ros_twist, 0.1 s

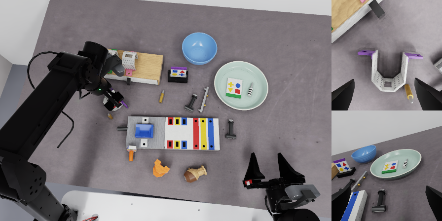R 236 -282 128, 98 17 -14, 12 -95 -30, 93. L 403 224 88, 15 -5 -99, -63 -77 -5, 72. Camera 144 5 763, 31 3 -95, 9 -100 0

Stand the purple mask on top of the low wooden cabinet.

right_twist: {linear: {x: 0.000, y: 0.000, z: 0.000}, angular: {x: 0.00, y: 0.00, z: 0.00}}
right_gripper: {position: 0.093}
left_twist: {linear: {x: 0.028, y: -0.014, z: -0.047}, angular: {x: 0.24, y: 0.35, z: -0.21}}
left_gripper: {position: 0.070}
